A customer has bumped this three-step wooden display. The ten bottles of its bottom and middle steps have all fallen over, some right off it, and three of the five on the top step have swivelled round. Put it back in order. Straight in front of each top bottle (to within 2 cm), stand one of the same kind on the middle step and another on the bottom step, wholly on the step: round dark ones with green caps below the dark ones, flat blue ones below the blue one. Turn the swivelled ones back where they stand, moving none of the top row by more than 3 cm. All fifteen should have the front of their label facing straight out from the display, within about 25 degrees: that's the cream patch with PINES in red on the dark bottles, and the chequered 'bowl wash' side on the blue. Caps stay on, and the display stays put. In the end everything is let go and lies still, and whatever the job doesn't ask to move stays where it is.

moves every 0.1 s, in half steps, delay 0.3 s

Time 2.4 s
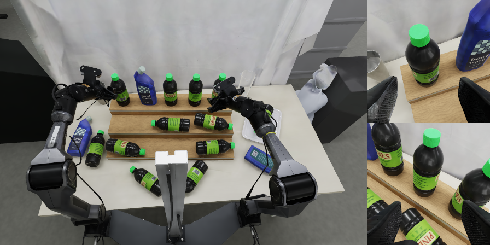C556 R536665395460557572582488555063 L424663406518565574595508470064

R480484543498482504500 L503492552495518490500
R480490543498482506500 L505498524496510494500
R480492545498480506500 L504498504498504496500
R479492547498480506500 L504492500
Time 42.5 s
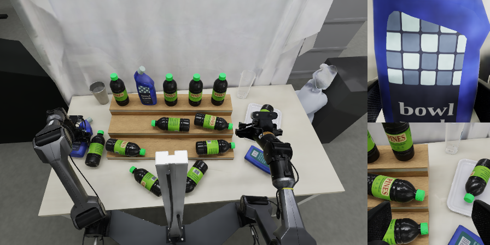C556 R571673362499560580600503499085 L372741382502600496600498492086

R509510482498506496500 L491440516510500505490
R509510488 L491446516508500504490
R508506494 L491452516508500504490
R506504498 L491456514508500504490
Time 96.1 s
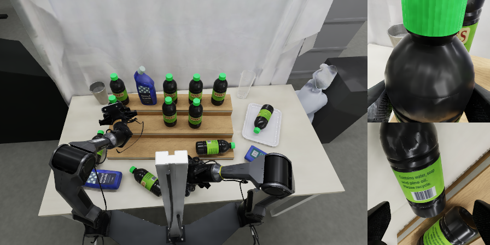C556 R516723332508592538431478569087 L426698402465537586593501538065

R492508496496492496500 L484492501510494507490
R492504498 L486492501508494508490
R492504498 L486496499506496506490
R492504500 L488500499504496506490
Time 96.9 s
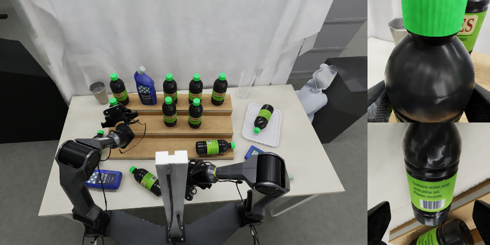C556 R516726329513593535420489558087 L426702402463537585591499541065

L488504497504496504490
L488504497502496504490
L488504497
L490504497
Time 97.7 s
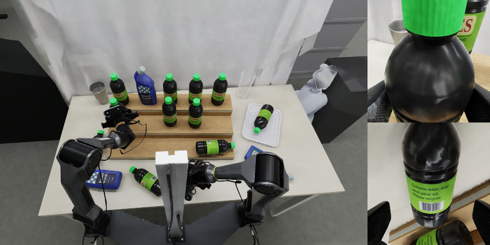C556 R516726329513593534420489559087 L426702402462535586591499541065

L494502498
L494502498
L494502500
L496502500
L496502500
L496502500
L496502500
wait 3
R498510502500500502500 L498502500500500502523
R496520504 L498502500500500502523
R498540508502500502500 L502502498500500500518
R501554512 L516508499498502494500
R507562516 L518508499498504494500
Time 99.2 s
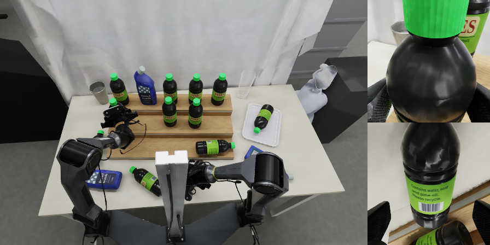C556 R515726329512593534419489558087 L424701402460534585591501542077

R509564517 L514508499498504494500
R511554515 L514506493498502494500
R513544513500502498500 L513502487
R512526509 L511494475
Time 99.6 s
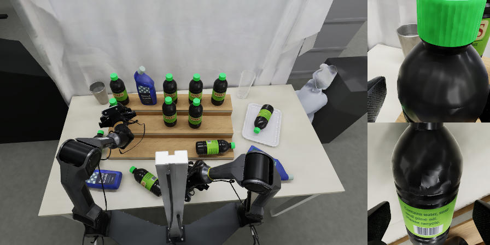C556 R514735330511593534419488558087 L422701402459533585590502543087

R510512505 L512486467500498498500
R508504502 L516478463
R510502503 L518474461
R510502503 L516474467502500500500
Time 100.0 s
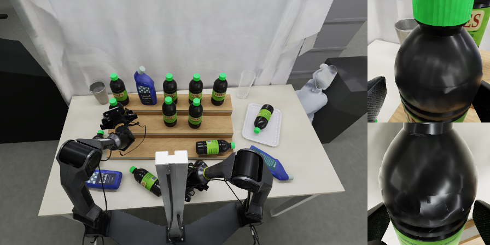C556 R515741332511594534420488558087 L425702399460536584591501542087

R510502503 L514476473
R508502502502500498460 L505480482
R504502502502500498460 L501484490
R502500502500500498465 L496486496
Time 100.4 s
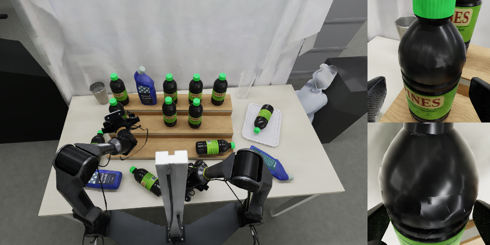C556 R515742332511594534420488558087 L428700394461536584591501542087

R502500500500500498474 L496488498
R502500500500500498474 L496488498
R502500500500500500475 L498486498
L498490500
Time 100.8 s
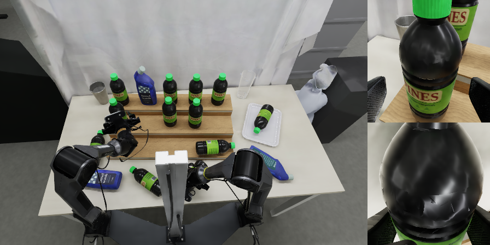C556 R516742332511593534420488558064 L429700393461537584591501542087

L500494500
hold
hold
R502486500
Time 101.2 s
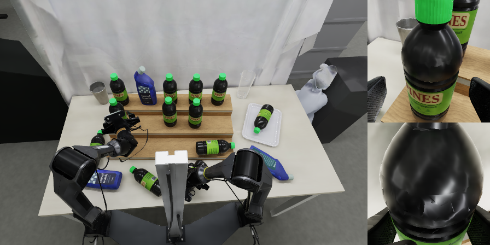C556 R516742332511593534420488558064 L428699392460536585591501542087

R502474500
R502464500
R500458502
R496456504
R490458505
R486460507504502506490
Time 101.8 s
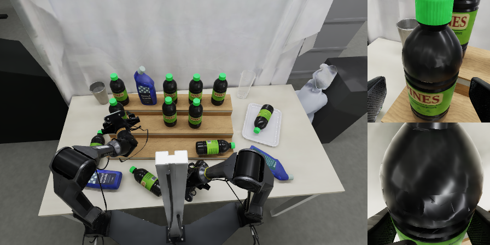C556 R518740332514593533419491558064 L428698392460535585591501542087

R484460507504502506490
R484460507504502506490
R484462505502502506490
R484468505502500506490
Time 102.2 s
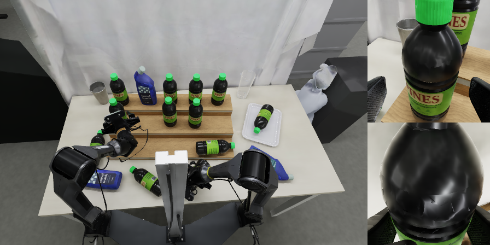C556 R518737332515593533419492558064 L428698392460535585591501542087

R484474505502500506490
R486478505504500508490
R486478505504502508490
R486478505504502508490
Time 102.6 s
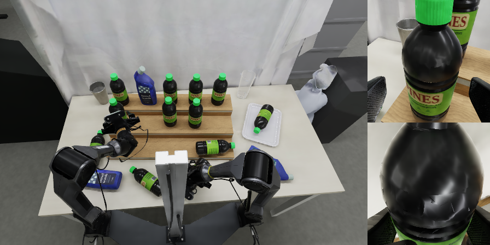C556 R518735332515593533419492558064 L428698392460535585591501542087

R486480505504500506490
R488482503502500506490
R490488503
R494494502
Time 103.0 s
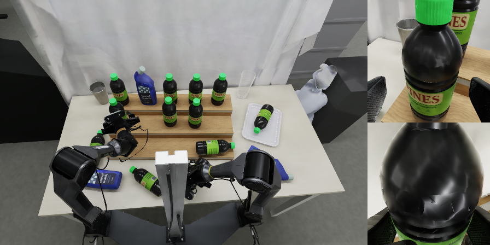C556 R517734332514593533419491558064 L428698392460535585591501542087

hold
hold
hold
R500492500504504504490 L502504494500504492500
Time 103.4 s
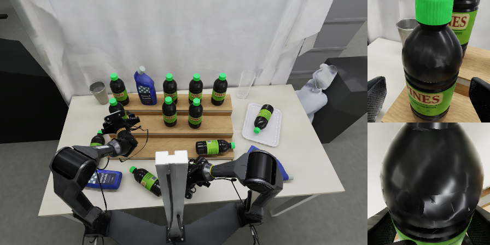C556 R516732332512593534420489558064 L428698392460535585591501542087

R502482500506508508490 L507510488499506486500
R504468500509514517490 L507526474495510476500
R508460500513518523490 L508540462490514467500
R512452505516520529490 L499550452486514459500
R511446513520520533490 L491554445482512455500
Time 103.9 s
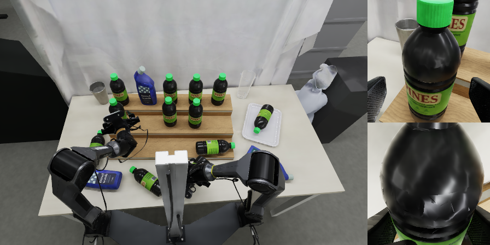C556 R516729333509593535423484562064 L429698391464537586591495540087

R511444525520518537490 L481556441479508453505
R506444532522516539490 L477556439476504455505
R502446540522516541490 L476554435472500456500
R499448548522516543490 L474552432470496456500
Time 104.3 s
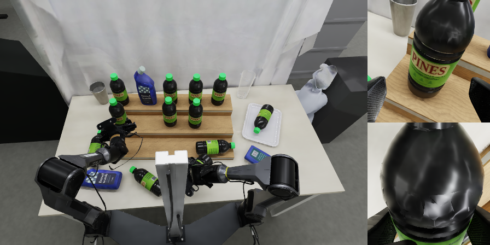C556 R518720334498590544436465568064 L427705383479549584590476536090

R499448554520516545490 L474548430468492458500
R499448556520514545490 L474546428466488460500
R499450558517512547490 L478544429464486462505
R497452558517512547490 L478542427462484464505
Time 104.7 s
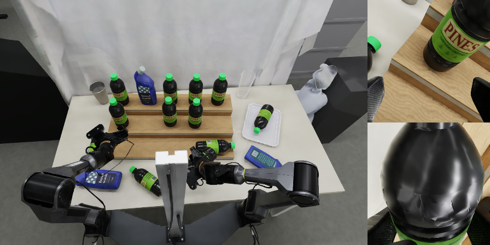C556 R520713340487583553451448570064 L423710375489562578582461542092

R495454560515512549490 L480540425462482464500
R495456562513510551490 L480538425462482464500
R495458562509510553490 L484534427462482466500
R497460562505508552490 L486530427462480468500
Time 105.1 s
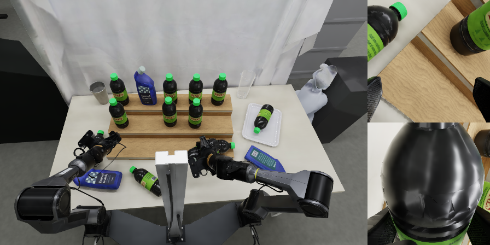C556 R523705351474572564476431568064 L418715364497577564567454558096

R497462560503508552490 L486526429459478472500
R499466560501508554490 L484520431459476474500
R501472560497506554490 L486518433457474478500
R503476558495506556490 L488518433457474480500
